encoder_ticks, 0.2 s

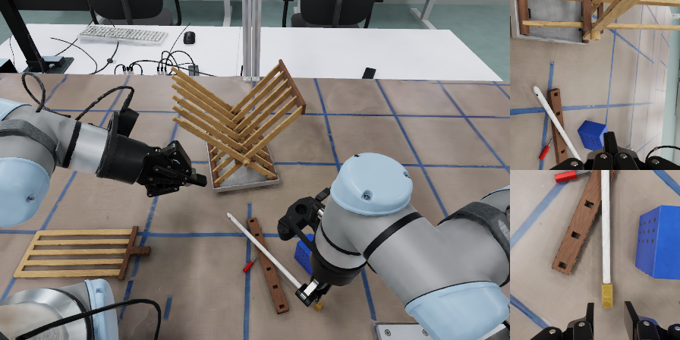R joints 120 -115 152 -130 -91 -12, 153 -134 73, 5 2 -100, 67 -74 2, 31. L joints -73 -64 -150 -62 33 8, 314 89 187, 18 -82 -54, 11 -53 84, 0. Camera -88 -10 630, 70 -1 -72, 0 -100 1
3416,738,3777,564,1013,1915,31,1213,1315,336,1345,2424,2144,0

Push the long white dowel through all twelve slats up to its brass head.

3417,820,3816,441,1007,1915,30,1213,1315,336,1345,2424,2144,0
